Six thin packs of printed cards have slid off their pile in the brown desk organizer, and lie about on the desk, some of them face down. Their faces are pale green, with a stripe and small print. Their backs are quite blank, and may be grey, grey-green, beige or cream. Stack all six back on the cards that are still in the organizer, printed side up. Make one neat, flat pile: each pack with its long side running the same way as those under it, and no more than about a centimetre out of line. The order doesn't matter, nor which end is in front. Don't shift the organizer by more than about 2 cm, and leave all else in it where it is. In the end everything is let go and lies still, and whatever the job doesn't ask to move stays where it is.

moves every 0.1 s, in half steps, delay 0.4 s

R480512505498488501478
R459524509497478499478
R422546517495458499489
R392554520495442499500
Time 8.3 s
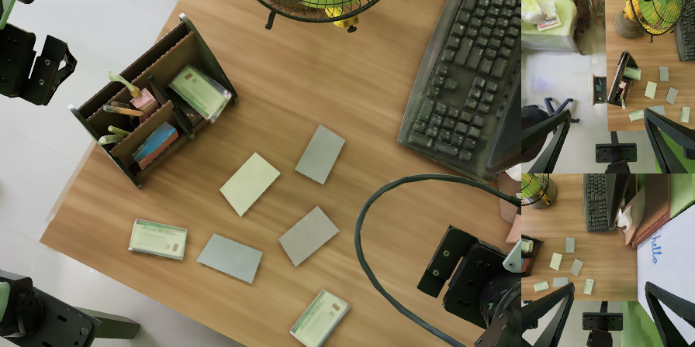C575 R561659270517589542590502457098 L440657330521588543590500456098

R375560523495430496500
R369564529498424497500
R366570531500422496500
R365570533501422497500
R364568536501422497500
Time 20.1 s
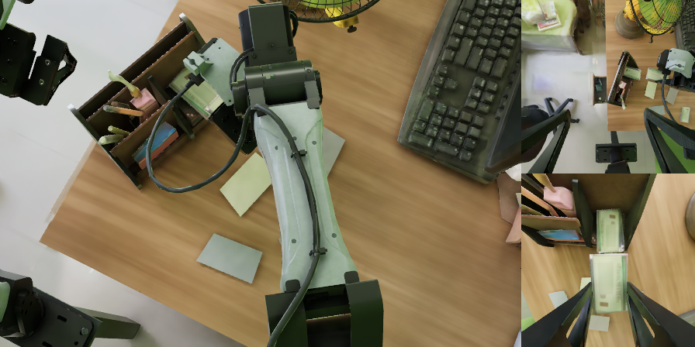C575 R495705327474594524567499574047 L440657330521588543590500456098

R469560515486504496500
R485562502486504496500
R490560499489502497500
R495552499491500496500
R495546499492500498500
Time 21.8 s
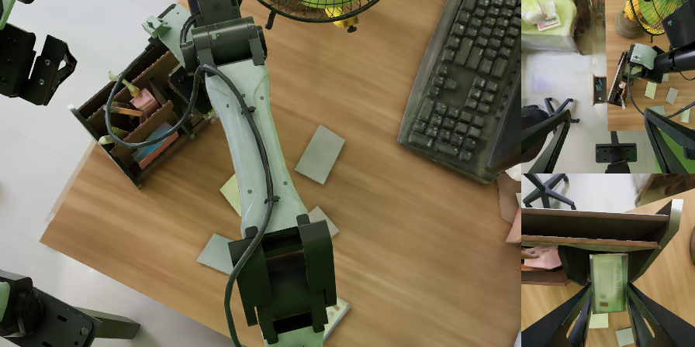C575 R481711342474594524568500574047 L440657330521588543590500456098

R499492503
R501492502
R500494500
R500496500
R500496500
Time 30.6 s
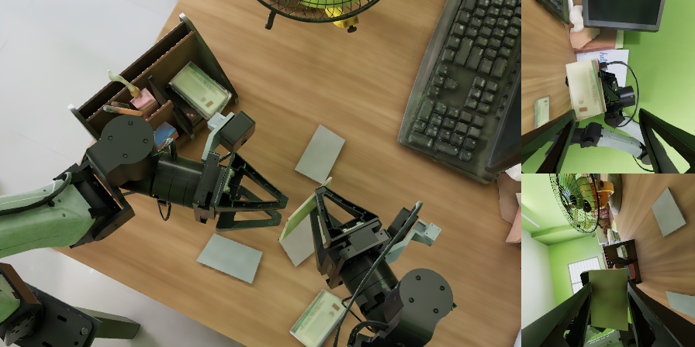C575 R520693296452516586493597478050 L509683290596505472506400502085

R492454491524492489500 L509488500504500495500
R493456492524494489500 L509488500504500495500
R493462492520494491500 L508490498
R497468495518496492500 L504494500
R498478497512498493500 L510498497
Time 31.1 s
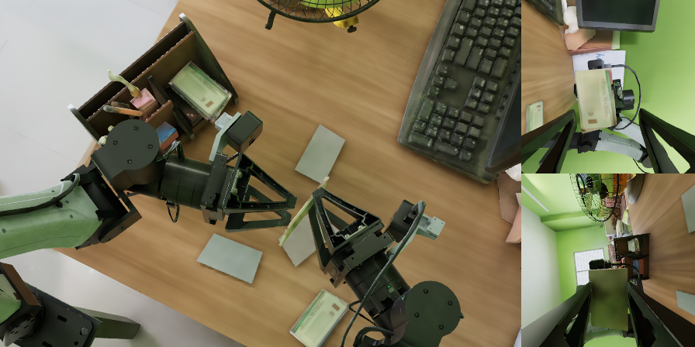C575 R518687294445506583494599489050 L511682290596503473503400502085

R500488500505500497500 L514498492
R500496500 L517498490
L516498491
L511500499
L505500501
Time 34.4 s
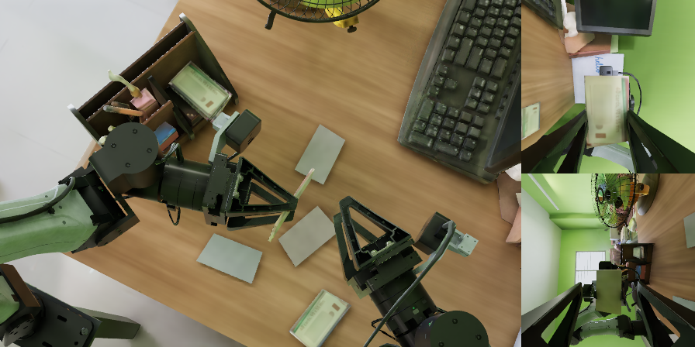C575 R526680290449502586501600499076 L512680290597503477504400503051

R527548466450526457500 L466572545450448586500
R525554463441520446500 L461576536455450590500
R525560458433514439500 L456584532459450593500
R520564454427504433500 L447590532463452597500
R521562451425496433500 L439588530468452601500
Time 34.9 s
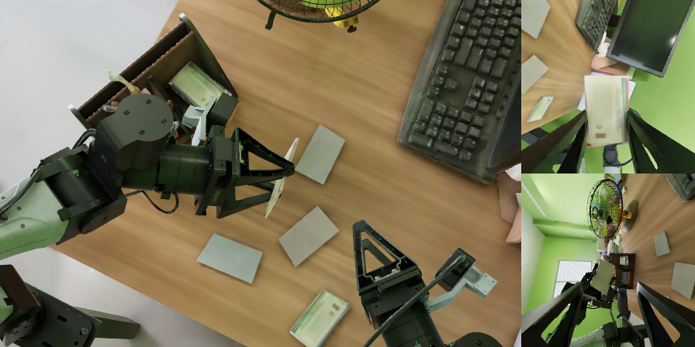C575 R531679282464516592519598490076 L510682299595530497530409529051

R522560450422488432500 L435578528475456602500
R525558447422482432500 L430572526482458602500
R525548447425476433500 L422568524488462604500
R528542445426472434500 L416564523493464608500
R527530446432470442500 L412556520498470605500
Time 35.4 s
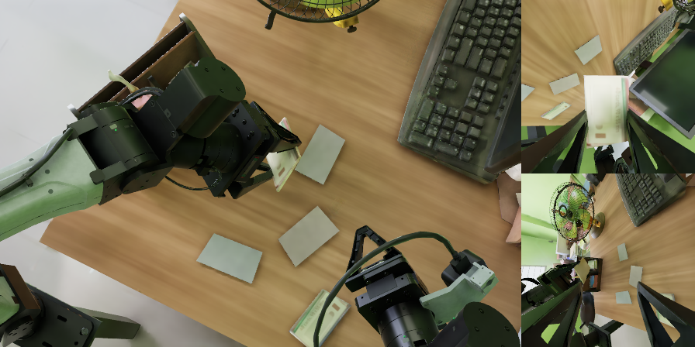C575 R536682278487558581555572457076 L510689310566574512557440557051

R526524448437468446500 L407548519500474601500
R522522453448474458500 L401540515503480590500
R516516459459478468500 L399532516503484581500
R512512468473488481500 L400526511501490566500
R507506475484494488500 L411520509500492553500
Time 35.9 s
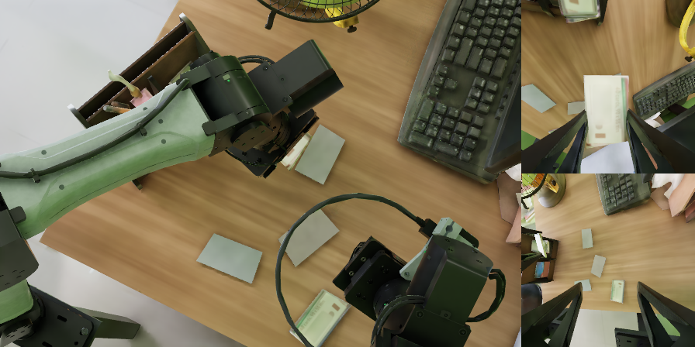C575 R539689274503588548582525449076 L510698318519596519567474570051

R503504482489496493500 L422512501500494539500
R501502486493498495500 L436504497496494530500
R500502488494498497500 L446502494496496525500
R499500489 L448502490495494524500
R498500492 L450502489494494522500
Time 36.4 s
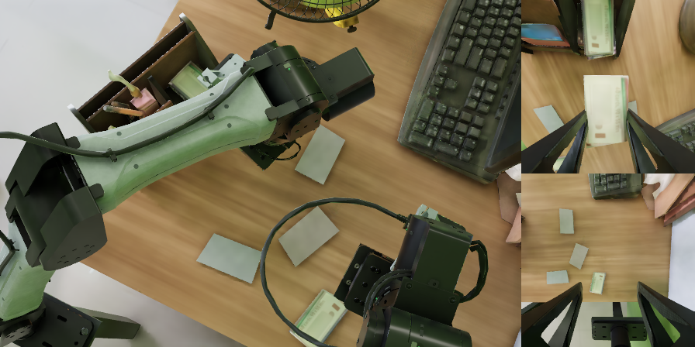C575 R542691270513594532590503456076 L503705323486596523568492573051

R497500495 L450504489492494523500
L455504489493496520500
L463504491494496517500
L473502493495498512500
L482502492496500509500
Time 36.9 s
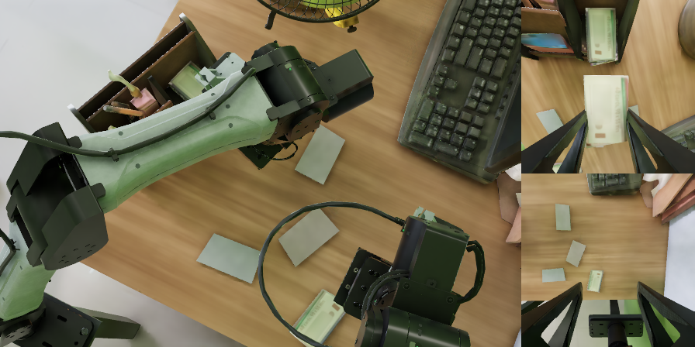C575 R542691268514595529590500457076 L501705324483595525568493573051

L490502494
L495502496
hold
hold
hold
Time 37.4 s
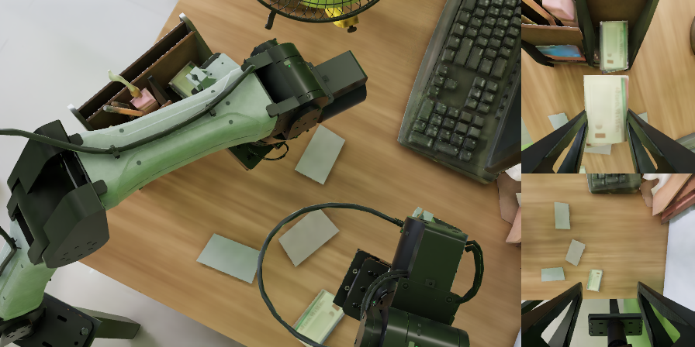C575 R541691268514595529590499457076 L496705323475594522567500574051

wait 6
R495510524 L493504520
R488522548 L483508539
R480542590 L468514562
R478556619 L459516577
R475562646504508500500 L458516575
R476562659509510500500 L461510568502504496500
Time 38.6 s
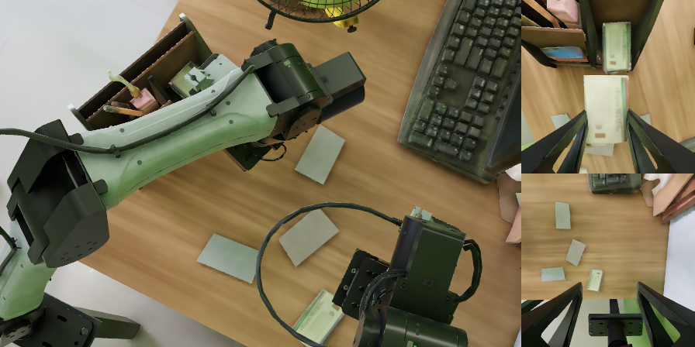C575 R541692269514595529591499458076 L495706323474594521567502574051

R476560668512512498500 L467510556504506495500
R476562668512512498500 L472510548504506495500
R475562662512512498500 L482512538506508494500
R475562655511510499500 L491508533507506492500
R481568624508510498500 L500504525508506491500
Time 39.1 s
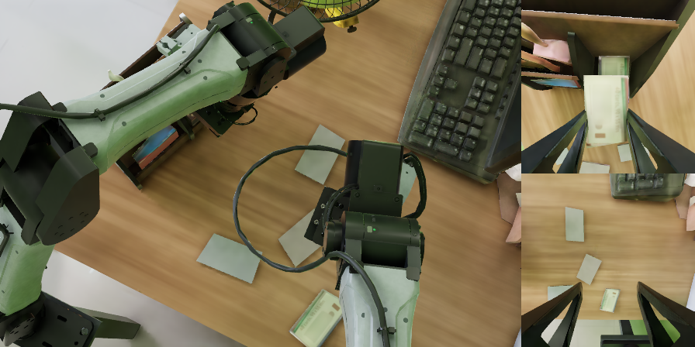C575 R534703288512596524592498460076 L486709335472594519564504576051

R486576600505508497500 L506498519508504491500
R495582560503506498500 L509492516508504491500
R500582537501506497500 L509490516508502491500
R504566519 L509492516507502492500
R505558509 L509492516508502493500
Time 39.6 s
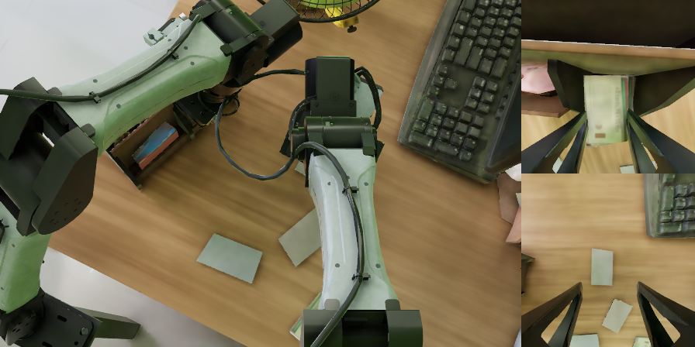C575 R527718320513595528591500458076 L480716340471594517565506575051

R505546501 L509494516507502492500
R506540494 L508496514507502492500
R505534493 L507496512505500493500
R506534490 L506494510506500494500
R505534488495502499500 L506494510504500495500
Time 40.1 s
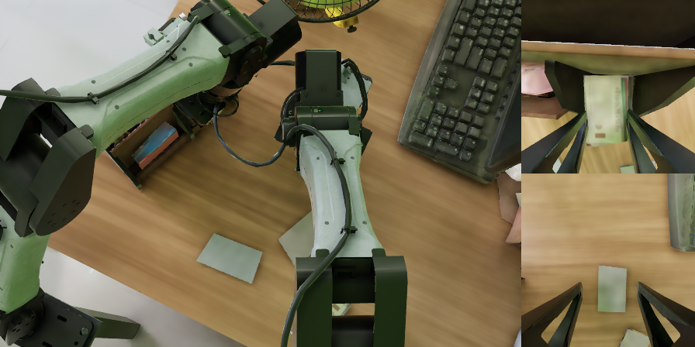C575 R526728327514594530590500456076 L480716340471594519566505575051

R505536488495502499500 L505494509504500495500
R505534488495502499500 L506494506503500494500
R503526494 L505494504
R504516500 L504494502
R503514501 L504494502
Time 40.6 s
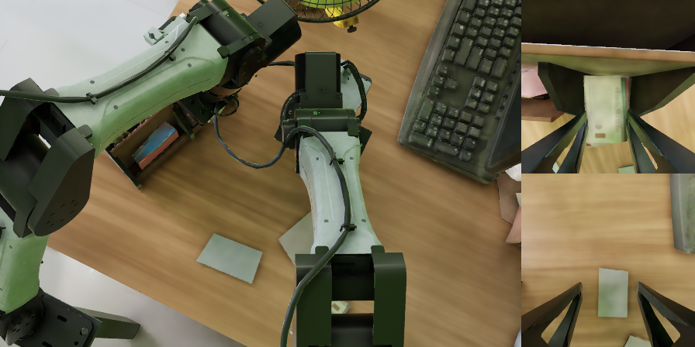C575 R526729328514594531590501456076 L480716341473594520567503575051

R503514498 L503494501
R502514496 L502494499
R502512496 L501494497
R502510496 L501494497
R502510496 L501494497
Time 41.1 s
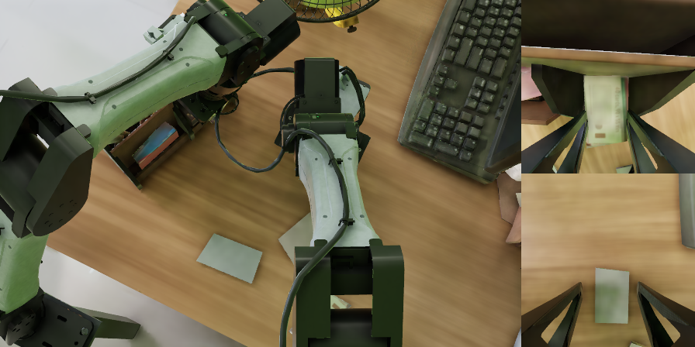C575 R526733327515594530590500456076 L481716342474594522567501575051

R502510496 L501494497
R502508496 L501494497
R502506496 L499496498
L499496498
hold
